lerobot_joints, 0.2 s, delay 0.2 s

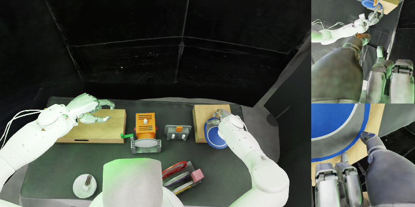R joints 96 -55 -33 70 -47 -2 -21, 566 -357 97, 10 37 -92, -71 67 19, 46, tips -52 -67 200, -49 -123 200, -26 -78 97, -6 -80 91, 13 -86 80. L joints 124 -73 -34 107 -67 -7 21, 450 142 382, 9 -72 -69, 88 -27 39, 26, tips -45 79 194, -44 113 194, -25 78 97, -4 81 92, 15 85 82. Camera 48 -43 1220, 48 0 -88, 4 -100 2
{"right_j1.pos": 96.4, "right_j2.pos": -54.7, "right_j3.pos": -32.5, "right_j4.pos": 70.3, "right_j5.pos": -47.3, "right_j6.pos": -2.1, "right_j7.pos": -21.4, "right_grip.pos": 48, "right_thumb_x.pos": -52.1, "right_thumb_y.pos": -67.4, "right_thumb_z.pos": 199.9, "right_index_x.pos": -49.4, "right_index_y.pos": -123.3, "right_index_z.pos": 199.8, "right_middle_x.pos": -25.6, "right_middle_y.pos": -77.5, "right_middle_z.pos": 96.6, "right_ring_x.pos": -5.6, "right_ring_y.pos": -80.4, "right_ring_z.pos": 90.5, "right_little_x.pos": 12.9, "right_little_y.pos": -86.5, "right_little_z.pos": 80.4, "left_j1.pos": 124.0, "left_j2.pos": -72.6, "left_j3.pos": -34.3, "left_j4.pos": 107.4, "left_j5.pos": -67.3, "left_j6.pos": -6.7, "left_j7.pos": 21.5, "left_grip.pos": 27, "left_thumb_x.pos": -45.3, "left_thumb_y.pos": 78.8, "left_thumb_z.pos": 194.3, "left_index_x.pos": -44.1, "left_index_y.pos": 112.6, "left_index_z.pos": 194.4, "left_middle_x.pos": -24.7, "left_middle_y.pos": 78.4, "left_middle_z.pos": 97.3, "left_ring_x.pos": -3.8, "left_ring_y.pos": 80.6, "left_ring_z.pos": 92.5, "left_little_x.pos": 14.8, "left_little_y.pos": 85.5, "left_little_z.pos": 81.8}

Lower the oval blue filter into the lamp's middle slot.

{"right_j1.pos": 99.9, "right_j2.pos": -57.0, "right_j3.pos": -32.4, "right_j4.pos": 73.8, "right_j5.pos": -48.2, "right_j6.pos": -0.6, "right_j7.pos": -23.8, "right_grip.pos": 36, "right_thumb_x.pos": -49.2, "right_thumb_y.pos": -73.4, "right_thumb_z.pos": 198.7, "right_index_x.pos": -47.1, "right_index_y.pos": -117.3, "right_index_z.pos": 198.6, "right_middle_x.pos": -25.6, "right_middle_y.pos": -77.5, "right_middle_z.pos": 96.6, "right_ring_x.pos": -5.6, "right_ring_y.pos": -80.4, "right_ring_z.pos": 90.5, "right_little_x.pos": 12.9, "right_little_y.pos": -86.5, "right_little_z.pos": 80.4, "left_j1.pos": 124.0, "left_j2.pos": -72.6, "left_j3.pos": -34.3, "left_j4.pos": 107.4, "left_j5.pos": -67.3, "left_j6.pos": -6.7, "left_j7.pos": 21.5, "left_grip.pos": 29, "left_thumb_x.pos": -45.3, "left_thumb_y.pos": 78.9, "left_thumb_z.pos": 194.3, "left_index_x.pos": -44.0, "left_index_y.pos": 112.1, "left_index_z.pos": 194.2, "left_middle_x.pos": -24.7, "left_middle_y.pos": 78.4, "left_middle_z.pos": 97.3, "left_ring_x.pos": -3.8, "left_ring_y.pos": 80.6, "left_ring_z.pos": 92.5, "left_little_x.pos": 14.8, "left_little_y.pos": 85.5, "left_little_z.pos": 81.8}
